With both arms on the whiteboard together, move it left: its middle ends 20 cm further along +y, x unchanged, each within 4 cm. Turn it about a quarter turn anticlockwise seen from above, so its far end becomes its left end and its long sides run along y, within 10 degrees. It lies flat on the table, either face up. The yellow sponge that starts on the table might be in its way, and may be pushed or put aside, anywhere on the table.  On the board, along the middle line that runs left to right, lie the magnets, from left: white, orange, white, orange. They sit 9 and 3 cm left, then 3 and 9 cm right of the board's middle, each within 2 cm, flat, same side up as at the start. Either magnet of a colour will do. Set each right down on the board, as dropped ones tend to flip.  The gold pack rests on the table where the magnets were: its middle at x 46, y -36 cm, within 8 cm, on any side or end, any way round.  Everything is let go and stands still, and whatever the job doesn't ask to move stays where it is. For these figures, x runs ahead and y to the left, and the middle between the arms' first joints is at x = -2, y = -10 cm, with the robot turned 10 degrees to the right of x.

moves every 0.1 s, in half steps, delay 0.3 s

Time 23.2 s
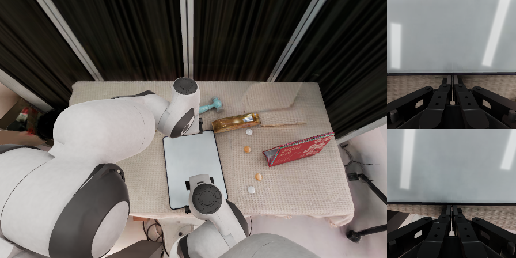C567 R507705254500600497599500517001e540549202 L494705333501600500401501486002e449570252

R489418555509492505499 L488456435496488502499
R497426553511486507499 L477466430496480502499
R503438550513482509499 L471476424494474503499
R508450547513476511499 L464486415494468503499
R514458545511472511499 L461492409494464503499
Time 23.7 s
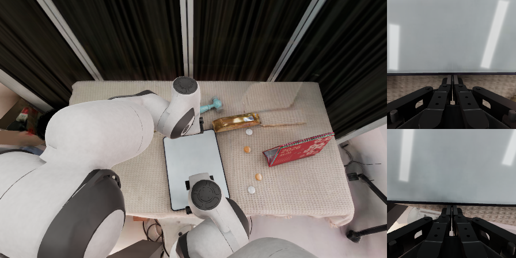C567 R509701253504600494597498523001e542547199 L494700332502600501402502483002e449567250

R515460549511468511499 L457494406496460502499
R515460555513466511499 L457492406496456502499
R512460559513462511499 L455488404498452502499
R510460565515460513499 L453486402498450502499
R507460572515456513499 L453484400500448502499
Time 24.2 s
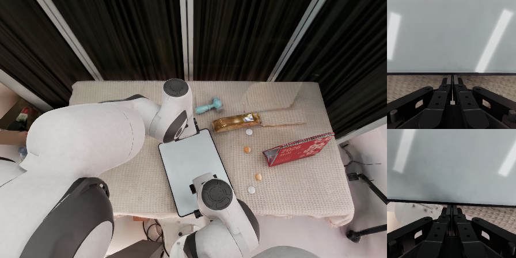C567 R517700252504600493590499543001e545546196 L487700326502600499407501463002e447563246

R505462576515454513499 L452484398500446502499
R496464583515452513499 L452484396500444500499
R488464587515452511499 L452482396500442500499
R477466595515452511499 L450482398502442500499
R465468602515450511499 L451480400502442500499
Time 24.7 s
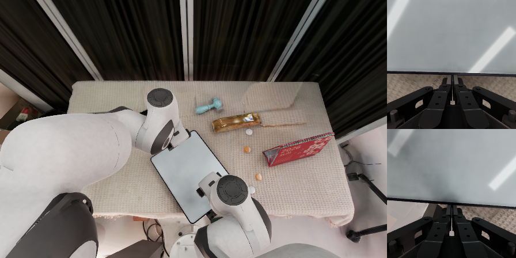C567 R525699255504600492573503568001e547545196 L475700317501600498424499435002e444557240

R452472609513450509499 L449480404504444500499
R442478612511450509499 L449480406504446500499
R426484613509452507499 L450480412504448500499
R414488612509454507499 L450480418504450498499
R398492608509458505499 L449480428504454498499
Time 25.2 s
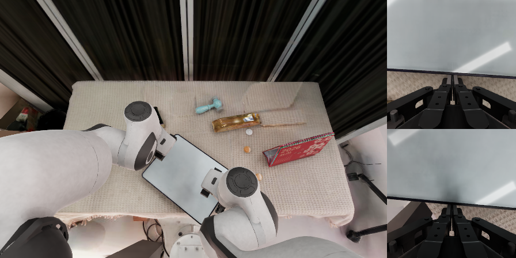C567 R527697262503600495547503588001e548546198 L460699306500600498451498413002e441552232

R385494603507460505499 L450480436506458497499
R376494596507464505499 L451482446506462499499
R370492588507468507499 L453482452506466499499
R367492581507472507499 L458482462508470497499
R364492573505474506499 L461482467508474497499
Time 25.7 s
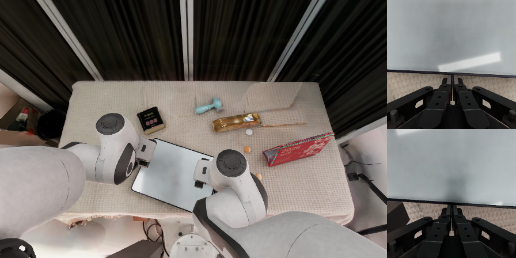C567 R520697274503600496522503597001e546549204 L444699297500600497476497403002e437549227

R363492565505478506499 L466482475508480497499
R363492559505482506499 L468482479508484499499
R366492553505484506499 L474482482508488499499
R370492546505486506499 L478484484508490497499
R377494540505490506499 L487486487506492497499
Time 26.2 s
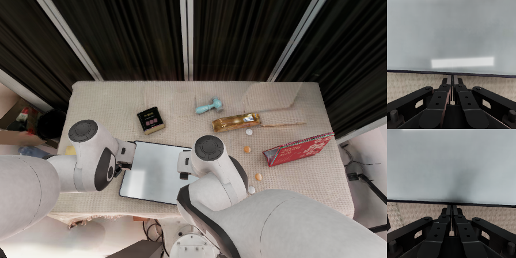C567 R509697283503600497509503600001e543553211 L430699293500600497491497400002e433547224

R381494535505492506499 L491488489506494497499
R391502532505494506499 L501496490506496499499
R396508528505496506499 L507504491506498499499
R404512525505498508499 L515512493506498499499
R410516522505500508499 L519520492506498499499
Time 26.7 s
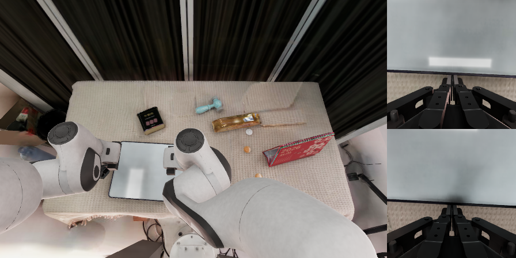C567 R498698287503600497501503600001e540556215 L419699292500600497498497400002e430547224

R420514522505502508499 L522522494
R428510521507502507499 L522522494
R438508520507502507499 L518518494
R448506521509502507499 L512514497
R462504520507504505499 L498508498
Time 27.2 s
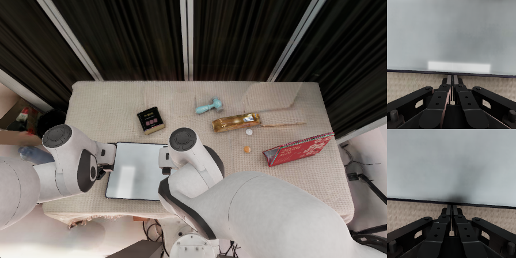C567 R495702288503600496498504600001e538559219 L415702291500600498500498400002e429548226

R478504520507504505499 L486504501
R490502519507504505499 L478502502
R502500518506504503499 L470500505
R503498516504504504499 L474500504
R501498512 L482500506
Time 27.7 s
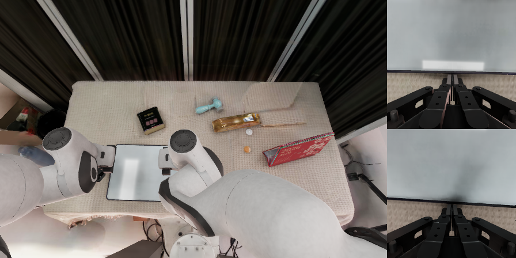C567 R494704289502600497498503600001e538561221 L414704290501600498499498400002e428549228

R497498508 L493500507
R491498507 L497500506
R488496505 L499500506
R489496507 L499500506
R489496507 L497500506
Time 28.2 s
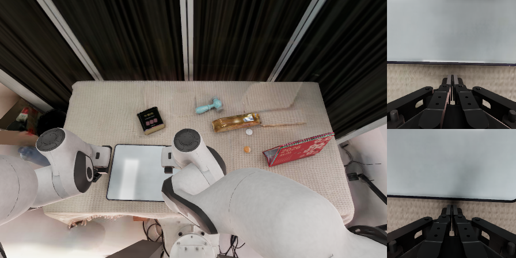C567 R495705290501600497500503600001e538561221 L411703290501600498499498400002e427549228

R489496507 L497500506
R489496507 L497500506
R489496507 L497500506
R490498505 L497500506
R494498503 L498502504
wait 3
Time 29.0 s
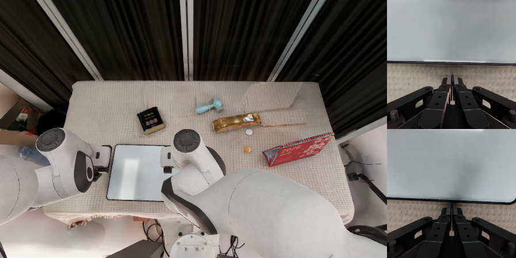C567 R494704290500600499499501600001e538561221 L411703291501600499499499400002e427549228

hold
hold
hold
R500476502 L498476496
R504452502 L494452497
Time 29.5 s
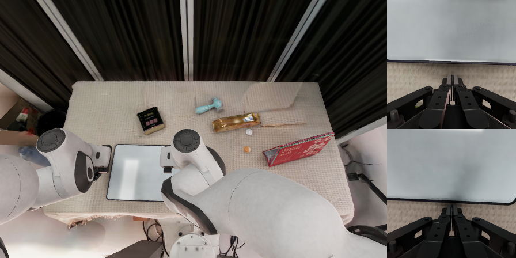C567 R494704290500600499499501600001e539560221 L411704291501600500499500400002e427549228

R541432514500500498514 L473412486501498492514
R583418524500500498508 L453374474501494486508
R630432536498500498519 L430366456502490476525
R658452540498500500508 L416370441505486469514
R668474535496502500523 L411390432507484463533
R666490533494502503512 L417412427504482461521
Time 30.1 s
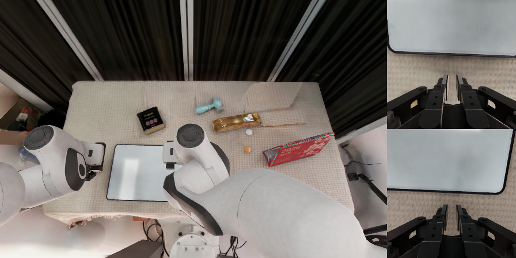C567 R499698294501600501499499600012e541558219 L407696291504600500501500400012e427547221

R660494531494502503523 L423426429504482461534
R654494536494500505512 L426432437504482461522
R642494539494500505522 L427432445505484463532
R635496544496500504513 L427432451505484463520
R600518541496502504513 L440440459503486468523
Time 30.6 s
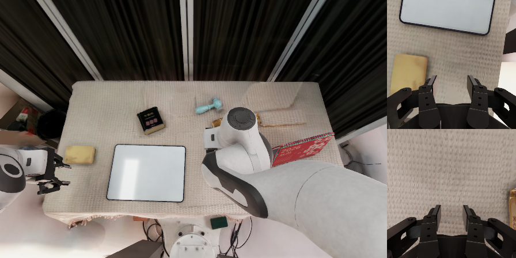C567 R533694304502600501499499600037e553556217 L389679279525597506514503401049e423542202

R567544534494502505500 L451446468504490474512
R528558525494500505500 L470462479500494480510
R504564520494500505500 L483474488499498486500
R494552519 L495486492497500490500
R496538518 L499492494497502492500
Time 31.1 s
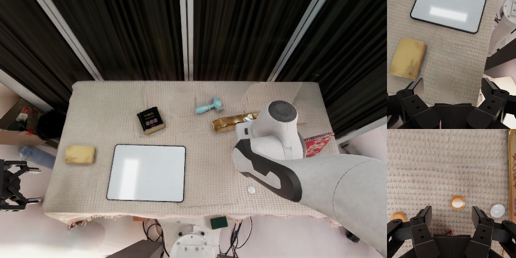C567 R557696309503600501500499600058e561558220 L375670271541590513525503403083e420542198

R498526518 L499494494497502492500
R500518518 L499494494497502492500
R502510518 L499492494497502494500
R504506518 L499492494497502494500
R504502518 L499490494497502494500
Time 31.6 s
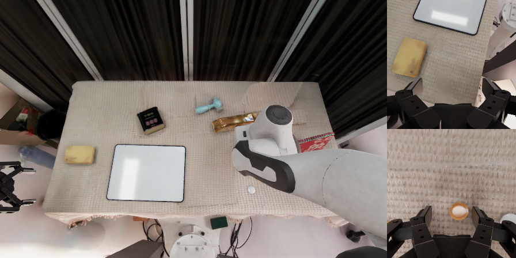C567 R556705309501600499500501600058e562562225 L374668270544589514526502403085e420542198

R503502516 L499490494497502494500
R503502516 L499490494497502494500
R503504512 L499492494497502494500
R501504510 L499492492497502494500
R501504508 L497492494
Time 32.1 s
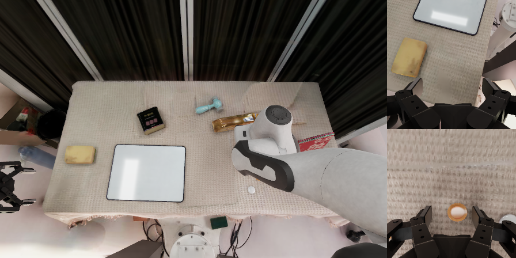C567 R556705310501600499500501600058e562563226 L374668270544589514526502403085e419542198

R501502508 L497494492
R501502508 L497496492
R501502508 L497496492
R501502508 L497496492
R501502508 L497496492
R501502508 L497496492
R499502506 L495496494
L496498496
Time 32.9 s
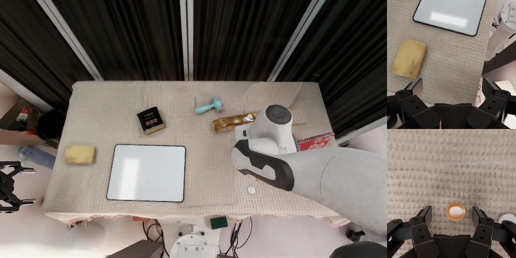C567 R557705310501600499500501600058e562564227 L374668270545588513525502403085e419542198

hold
hold
hold
hold
hold
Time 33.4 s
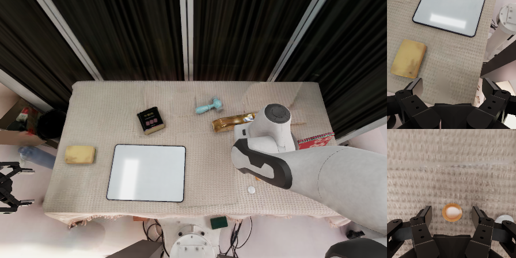C567 R557706311501600499499501600058e562564227 L374667270546588513525501403085e419542198

hold
hold
hold
R500498498500500502460
R500498498500500502460
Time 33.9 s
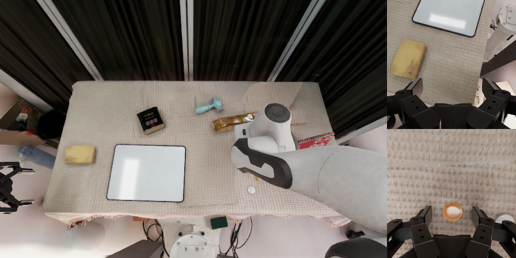C567 R557706311501600499499501600058e562564227 L374667270546588513525501403085e419542199

R500498498500500502460
R500498498500500500460
R500500498500500500473
R500500498500500500473
R500500498500500500473
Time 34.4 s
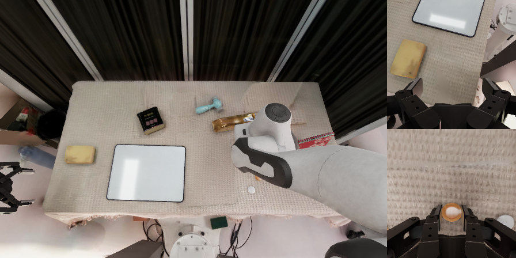C567 R557706311501600499499501600027e562564227 L374667270546588513525501403085e419542199

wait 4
R498472496
R494446497
R446432483
R399426467
R353442449
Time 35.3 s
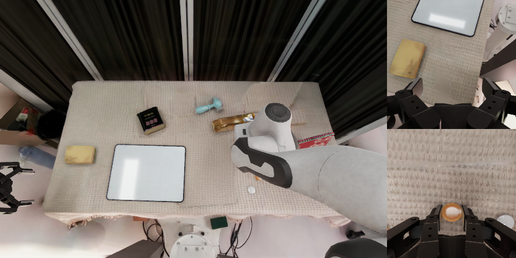C567 R557705311501600498499502600027e561564227 L374667270546588512525501403085e419542199

R327462432
R320480420
R326490420500506500490
R334492425502506500490
R341490432504506500490
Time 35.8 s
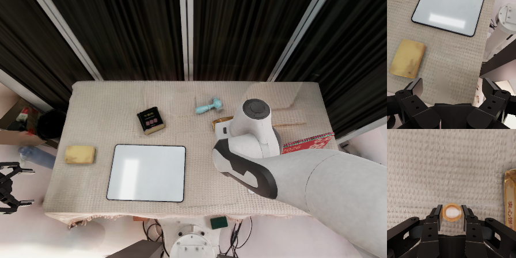C567 R530697306500600498497502600027e554559222 L374667270546588512525501403085e419542199

R344490438504506498490
R344490440506504497490
R355492449506504497490
R366496458506502497490
R404516479506502497490
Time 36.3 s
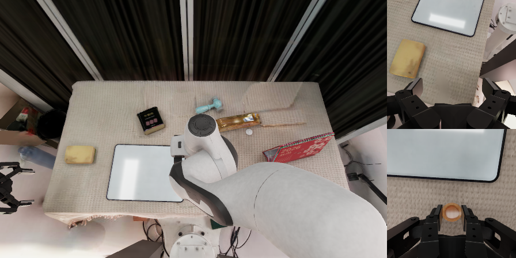C567 R495696293498600497498503600027e543558219 L374667270546588512525501403085e419542199

R437540492504504496490
R472548507502504496490
R493548515
R504540520504504498490
R504530520506504497490
